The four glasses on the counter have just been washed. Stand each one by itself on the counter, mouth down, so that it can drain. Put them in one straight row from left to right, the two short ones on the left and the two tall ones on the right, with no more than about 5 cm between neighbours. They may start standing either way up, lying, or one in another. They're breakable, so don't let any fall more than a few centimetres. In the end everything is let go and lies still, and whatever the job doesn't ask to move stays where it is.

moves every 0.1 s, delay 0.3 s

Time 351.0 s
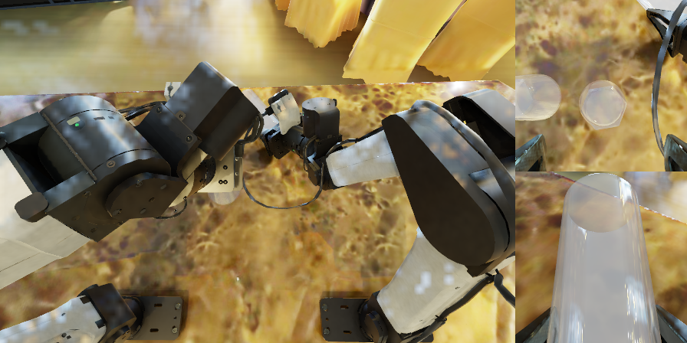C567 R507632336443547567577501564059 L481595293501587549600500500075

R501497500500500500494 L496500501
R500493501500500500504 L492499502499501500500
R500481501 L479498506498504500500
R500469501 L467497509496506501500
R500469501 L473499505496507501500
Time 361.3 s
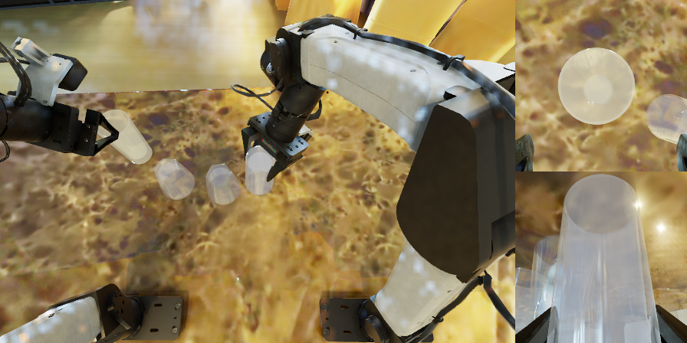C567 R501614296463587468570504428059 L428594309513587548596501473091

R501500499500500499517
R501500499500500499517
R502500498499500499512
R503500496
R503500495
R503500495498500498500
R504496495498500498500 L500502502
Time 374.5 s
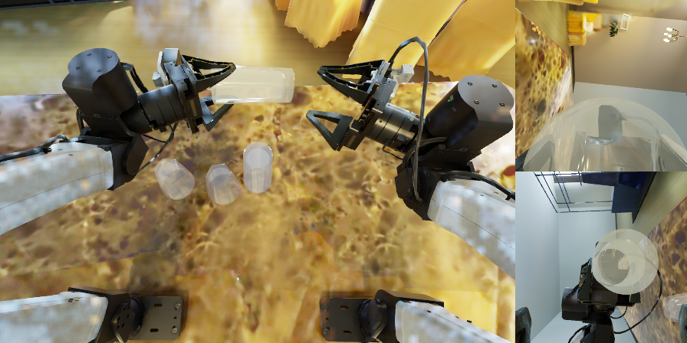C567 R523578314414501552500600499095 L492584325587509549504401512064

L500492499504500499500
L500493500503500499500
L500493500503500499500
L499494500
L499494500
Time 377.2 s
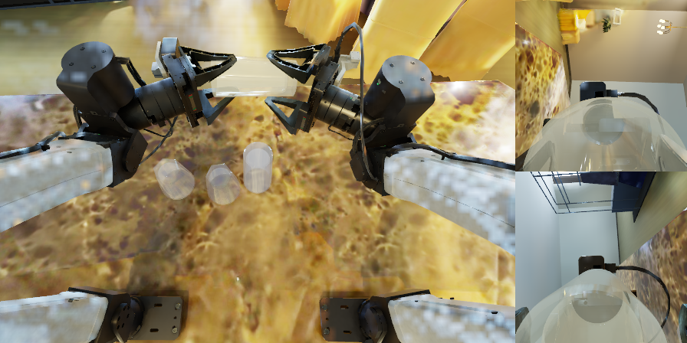C567 R505580323414501552499600496095 L493579325588504547503400504064

R500494502 L499496501
R500494502 L499497501
R500494501 L500496500
R500496500 L500497500
L499497500
L499497501
L499497501
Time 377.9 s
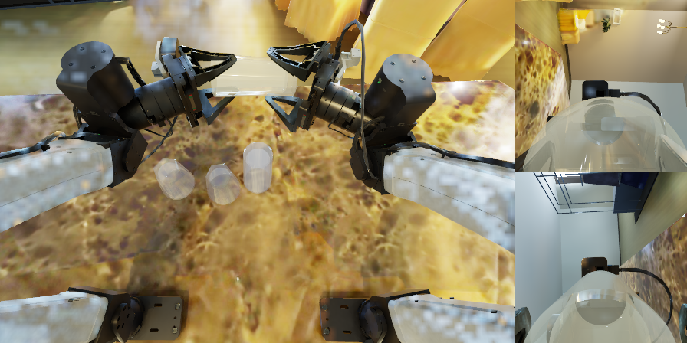C567 R505579324414499552498600498095 L493579325588504547502400504064

L500497500
L499497500
L499497500
L499497501
L500497500
L500497500
L499497500
L499497501
L499497501
L500497500
L500497500
L499497500
R501500500500500500494 L499497500
R501499500500500500494 L499497501
R500500500500500500488 L500497500
R500499500500500500488 L499497500
R501500500500500500488 L499497500
R500500500500500500488 L499497501
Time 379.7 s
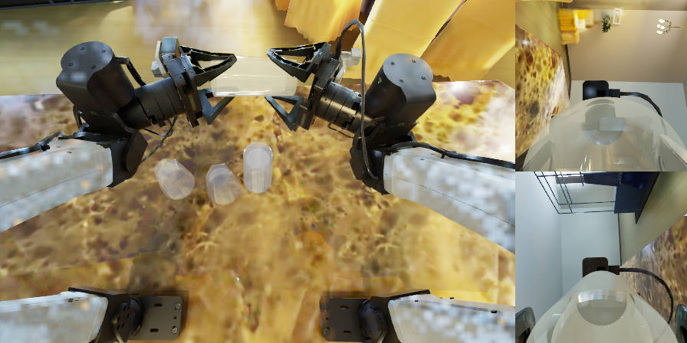C567 R505579324415499552498600498088 L493579325588504547502400504064

R500500500500500500488 L500497500
R500500500500500500488 L500497500
R501499500500500500488 L499497500
R500500500500500500488 L499497501
R500500500500500500488 L499497501
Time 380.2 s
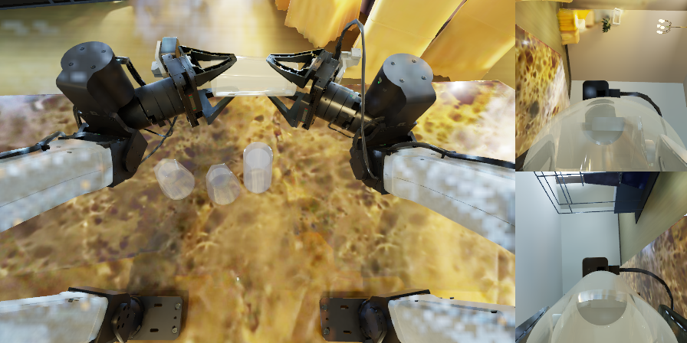C567 R505579324415499552498600498065 L493579325588504547502400504064

R500500500500500500494 L500497500
R500500500500500500494 L499497500
R500500500500500500494 L499497500
R500500500500500500504 L499497501
L500497500501499500535
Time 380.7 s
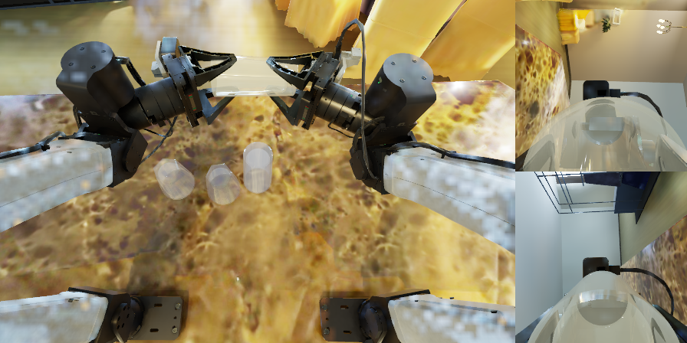C567 R505579324415499552498600498058 L493579325588504547502400504064

L500497500501499500535
L499500500500499500521
R500498500 L499506500497499500500
R500497500 L499509500495499501500
R500498500 L499511500495499501500
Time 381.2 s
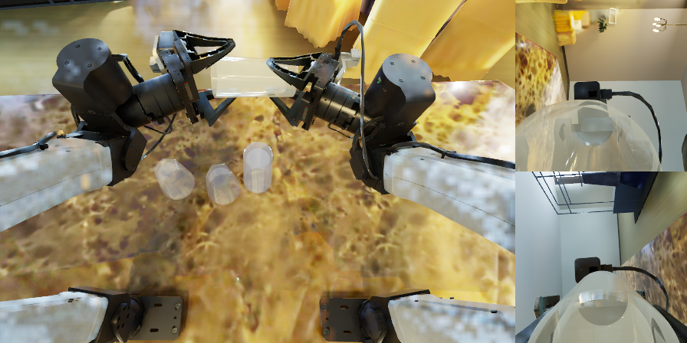C567 R505579324415500552498600497058 L493576326588501547502400500097

R504497500 L495511499495499501500
R507497500 L492511499495499501500
R513492500504501498500 L481510497495499501500
R517488499507501497500 L471510495495498502500
R520478499513503493500 L460508492497494504500
R519470499517505491500 L457508489498491506500
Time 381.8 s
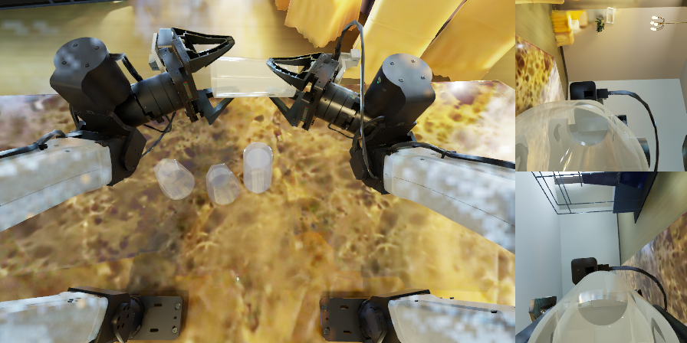C567 R505579324414500552498600497058 L493576326588500547501400499098

R513464498521506487500 L462511485499488511500
R508457498524507485500 L469517485498486514500
R507454498526508484500 L473525486496484517500
R508456497526509483500 L472531490495482519500
R508462496524510481500 L470535493493480521500
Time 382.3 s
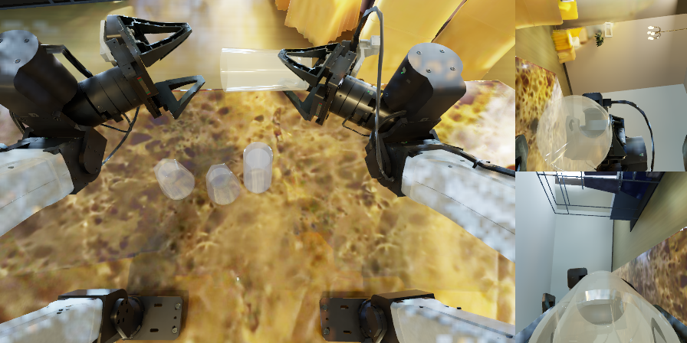C567 R510573323416500555506599510058 L478568323584499555507401489098

R507466494523510480500 L469537494492480522500
R506468492522509479500 L468536493491481523500
R507470491522509478500 L467532493491481525500
R508473490521509477500 L467527492491483527500
R509476488520509476500 L467525491490484528500
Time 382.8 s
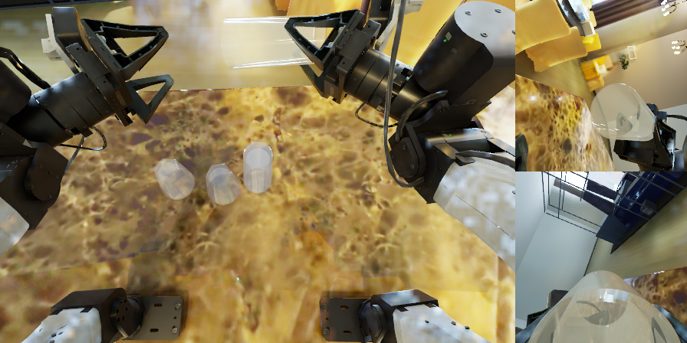C567 R512559321422499563528589535058 L469564318571508570529406482098

R509481487518508475500 L467527489488486528500
R510484486517508474500 L467530488485487529500
R510490485515507473500 L468532486483489529500
R510494484514506472500 L468531484481491529500
R511500483513504471500 L468532482479493529500
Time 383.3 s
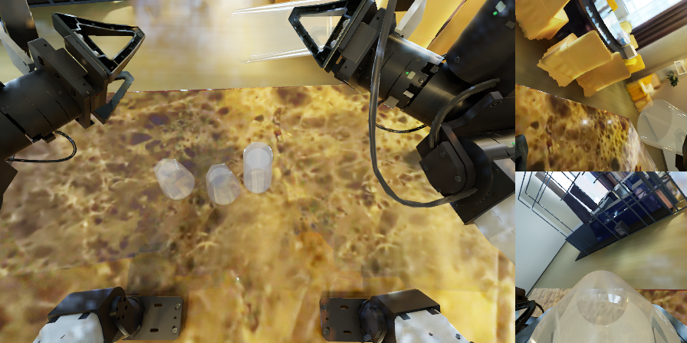C567 R515551317429505570553569549058 L459561315552523582558420486098

R511503483511503470500 L469532481477494529500
R511508483509502470500 L470535480475496528500
R509510484508500470500 L471536478473498528500
R509514484507498470500 L471535477472500527500
R509516485505497470500 L472533475471501527500
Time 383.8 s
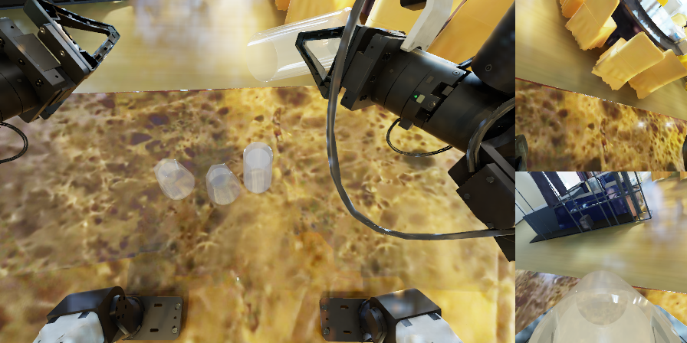C567 R519553311437519575575541552058 L449557313532542585582442498098

R509518485503495470500 L473532474469503525500
R508518485502494471500 L473531472468504524500
R508519486501492471500 L474531471467506523500
R507522487499491472500 L475530468467507522500
R507528488496490474500 L479530468468507519500
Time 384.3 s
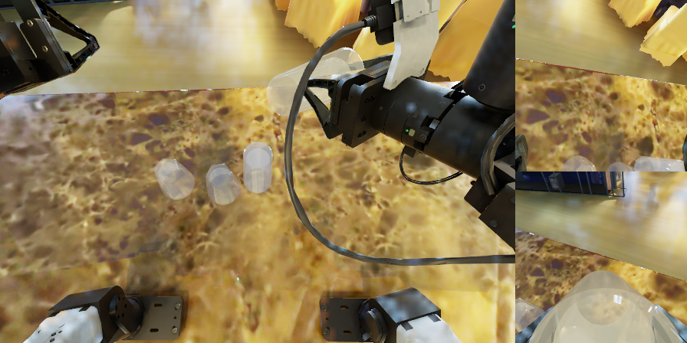C567 R522562306445537575583514554058 L441556311517561577594467505098

R506535489493490476500 L481528468470507516500
R506541490491492481500 L486528470474505512500
R505543490489494486500 L490527472477504508500
R504545491488495489500 L493526475480503505500
R503549492487496492500 L495523478483501503500
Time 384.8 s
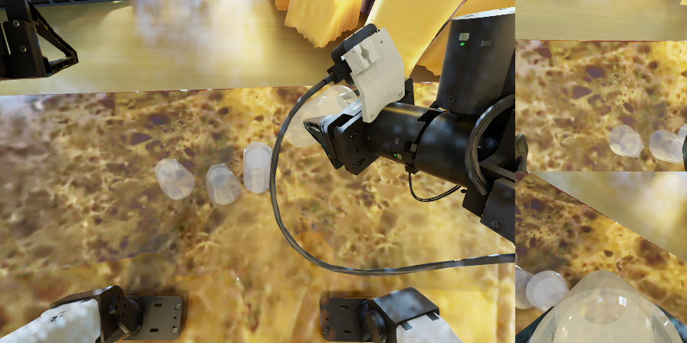C567 R525575300455560566577489563058 L433556308504579561600494502098

R502547493487497494500 L495522481485500502500
R501541493489498496500 L496522482486500502500
R500531496492498497500 L496521483486500501500
R499525497495498499500 L497521483486500501500
R498520499497498500500 L497521483486500501500
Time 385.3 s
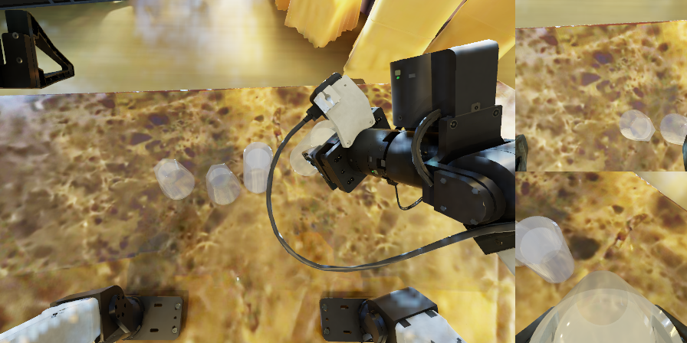C567 R527590298461574554573489567058 L432557306502583556600498499098

R498517500498498500500 L497521483487499501500
R498514501 L497520484487499501500
R497512501498498501500 L497520484487500500500
R498511500 L497520484487500500500
R498509500 L497520484487500500500
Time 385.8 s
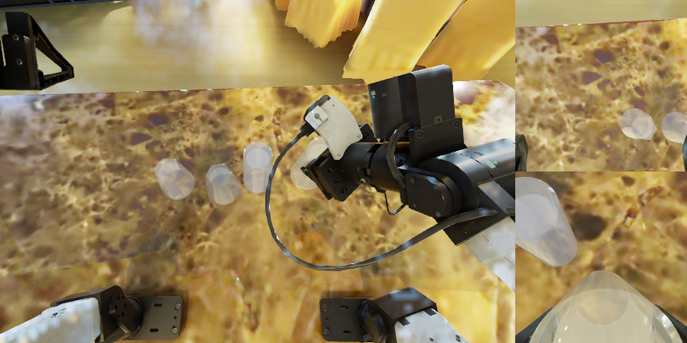C567 R528600296463580547573493568058 L432558306501583555600499499098

R498510499 L497520484487499500500
R498511499 L498520484487499500500
R498509499 L498520484487499500500
R498506499 L498520484487499500500
R498503500 L498520484487499500500
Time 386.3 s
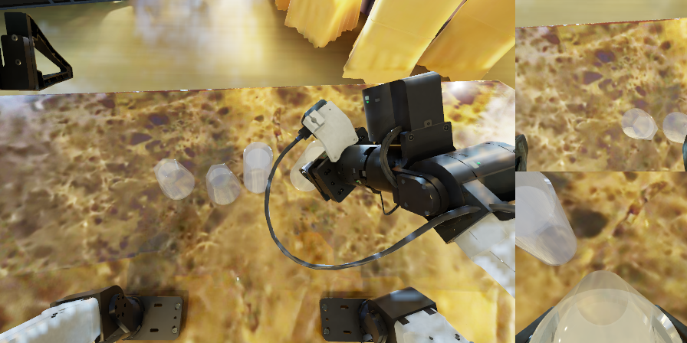C567 R528603296464581547572493569058 L432558305501583555600500499098

R498503500 L498520484487500500500
R498504499 L498519485488500500500
R498504499 L499516487490500500500
R498504499 L499513488491500500500
R498504499 L499513489492500500500
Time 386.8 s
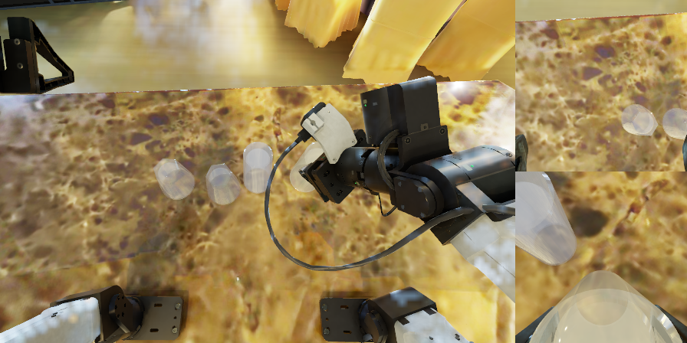C567 R528604296464581547572493569058 L432559305501585552600499499098

R498504499 L499512490492500500500
R498504498 L499512490493500500500
R498504498 L500512490493500500500
R498502498 L500512490493500500500
R498501499 L500512490493500500500
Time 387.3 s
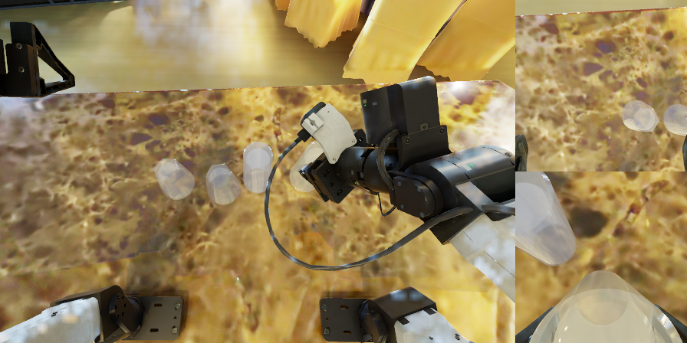C567 R528605296464581547572493569058 L431560304501586551600500500098

R498501499 L500512490493500500500
R497501499 L500512490493500500500
R497501499 L500511491493500500500
R497501498 L500510492494500499500
R498501498 L501510492494500499500
R498501498 L501509493494501499500
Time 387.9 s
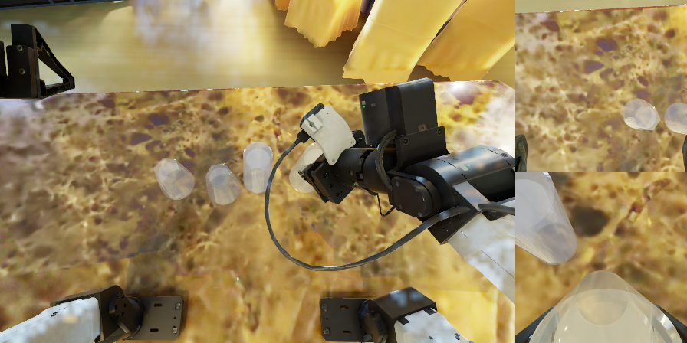C567 R528605296463581546572493569058 L431560304500587550600500500098

R498501499 L500509493494500500500
R498501498 L500509493495500500500
R498501498 L500508494495500500500
R498500498 L500508494495500499500
R498500498 L500508494495500499500
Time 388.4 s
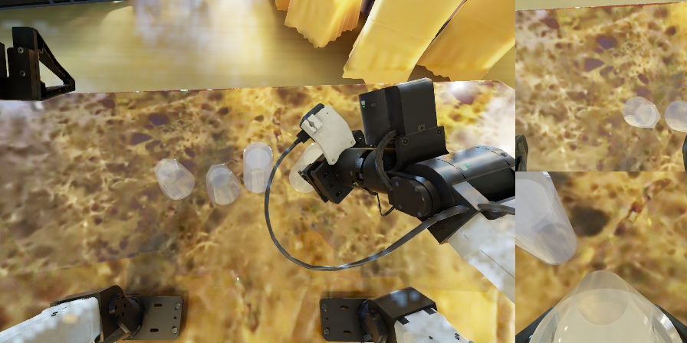C567 R528605296463581546572493569058 L431561303500587549600500500098

R498500498 L501508494495500499500
R497503498498499501500 L500508494495500500500
R497506498496499500500 L500508494495500500500
R498508499496499500500 L500508494495500500500
R499508499496500500500 L500508494495500499500
R499507499496500500500 L501508494495500499500
R499506499497500500500 L501508494496500499500
R499508499496500500500 L500507495496500500500
R499508499496500500500 L500507495496500500500
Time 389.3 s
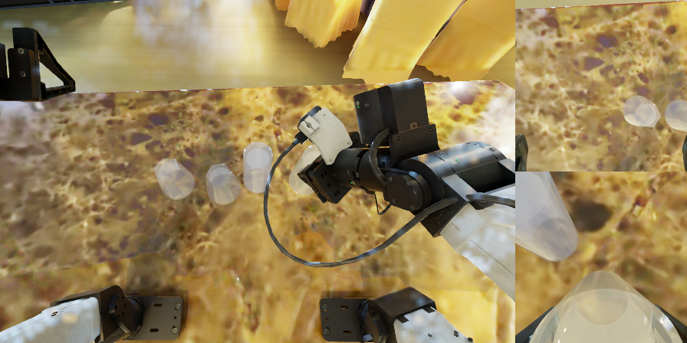C567 R527608296464582544572494570058 L431561303500587549600500500098

R499508499496500500500 L500506495496500500500
R499508498496500500500 L500506495497500500500
R499508498496500500500 L501506496497501499500
R499507498496500500500 L501506496497501499500
R500509498496500500500 L500506496497501500500
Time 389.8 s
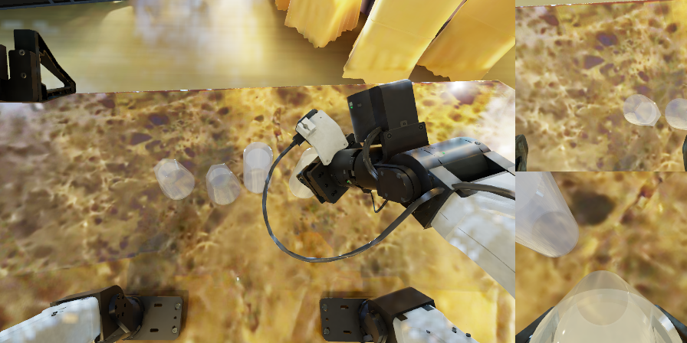C567 R528611296465585540572497570058 L431561303500588548600500500098

R500509498495500500500 L500506496497500500500
R500509497495500500500 L500506496497500500500
R499509497495500500500 L500506496497500500500
R499509496495500500500 L500506496497500499500
R499508496495500500500 L501506496497500499500
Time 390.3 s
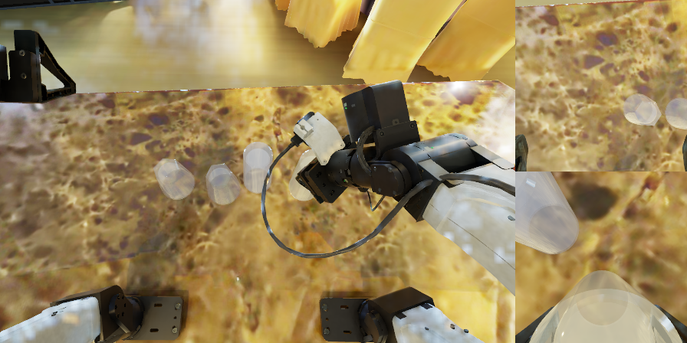C567 R528614296466587537572498570058 L431561303500588548600500500098

R500509496495500500500 L501506496497500499500
R500509496495500500500 L500506496497500500500
R501511494494500499500 L500506496497500500500
R501514492492500498500 L500506496497500500500
R502516490490500498500 L500506496497500499500
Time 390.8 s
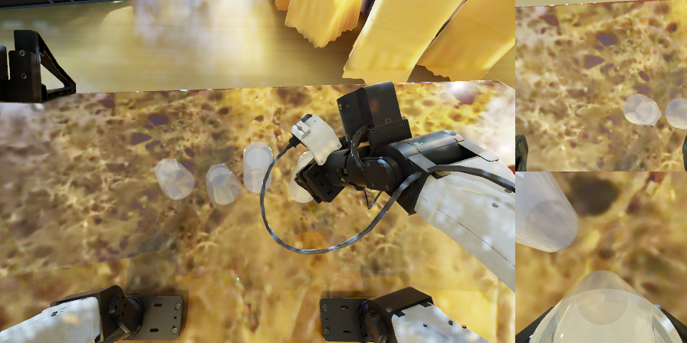C567 R527616297466588535571500570058 L431561303500588548600500500098

R504519487489501497500 L500506496497500499500
R500500500500500500500 L500505496
R500500500 L500505496
L500505496
L500504497
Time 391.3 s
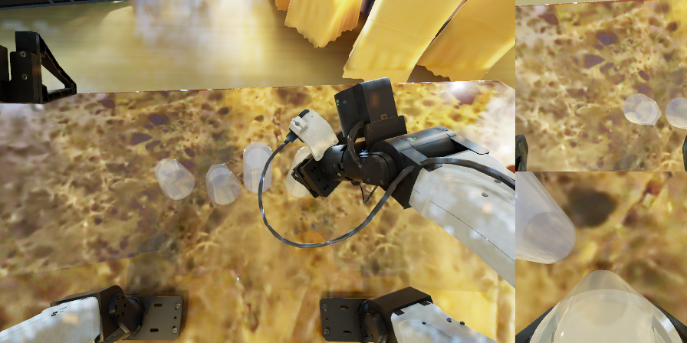C567 R526616299465587536571500570058 L431561302500588547600500500098

L500502497
L500503497
R501501499499500500517 L500502497
R501501499499500500517 L500502498
R501501498499500500511 L500502498
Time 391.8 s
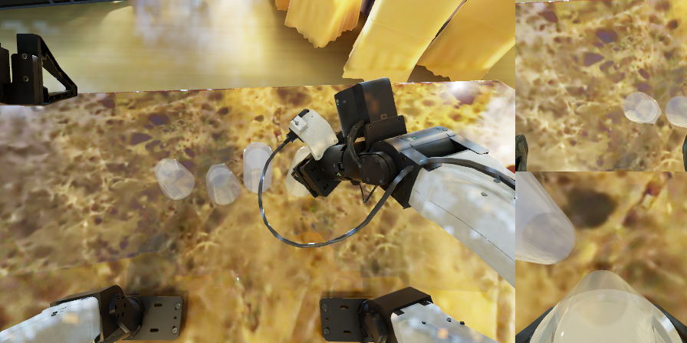C567 R526616299465586536571500570058 L431562302500589547600500500098

R501502496 L500502498
R501503495 L500502498
R502503495 L500502498
R502500494 L500502498
R503497493497500499500 L500502499
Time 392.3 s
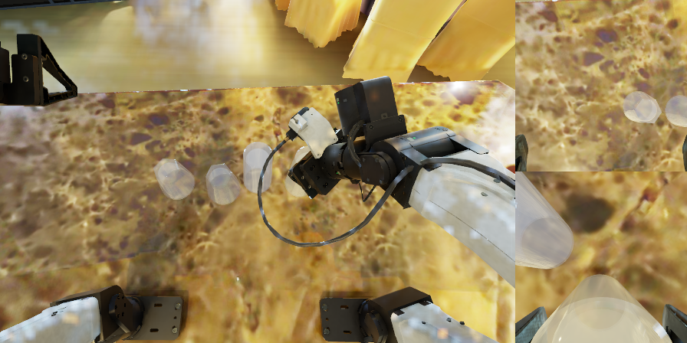C567 R526615300464586538571499570074 L431562302500589546600500500098

R506484491
R508472490
R515456488498503499500
R521449484498506499500
R531449482497512499506
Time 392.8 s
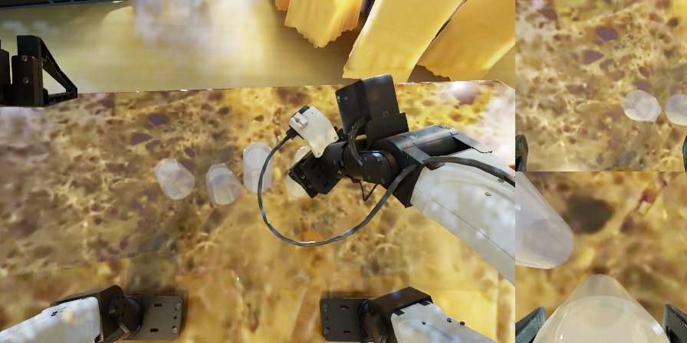C567 R526613301464585538571498570074 L431562302500589546600500500098

R537451482496516499506
R544456483495521500507
R547460485494524500500
R549464485494526500506
R548466486493527500500
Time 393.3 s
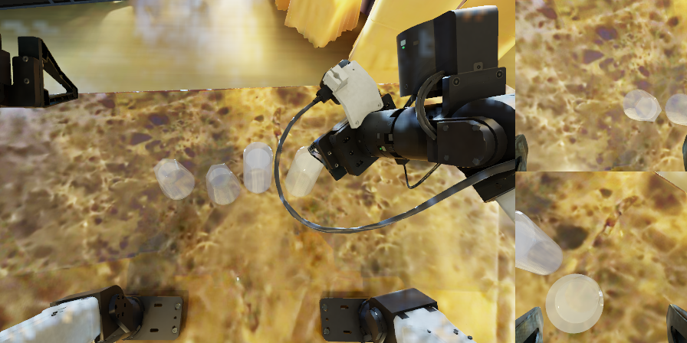C567 R534588302467580550578493562080 L431563302500589545600500500098

R548470486492527500506
R547474487490527501500
R546483488487527502506
R544489487485527503500
R533497486485521502505
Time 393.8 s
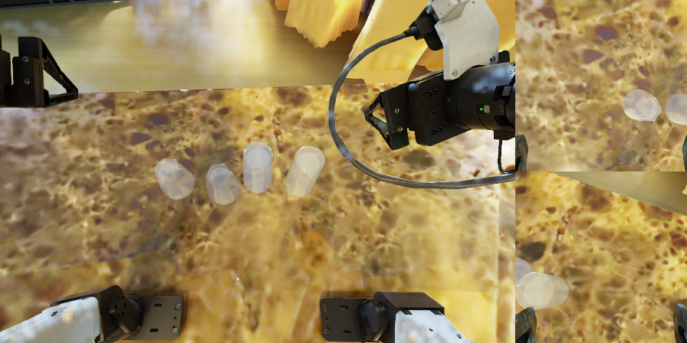C567 R552568302484577561594493534089 L431563302500589545600500500098

R522502485487516502500
R514507485488511502500
R513507486490510502500
R513505488491509502500
R510505489492507501500
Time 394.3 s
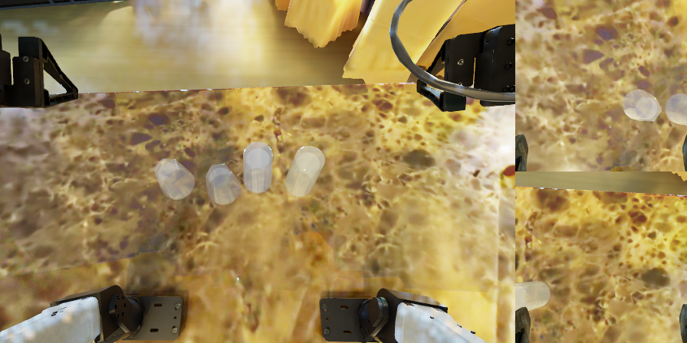C567 R565560302497581558599496510096 L431563302500589545600500500098

R508505490492507501500
R508506490492507501500
R507506490493506501500
R506506490493505501500
R504506490494504501500
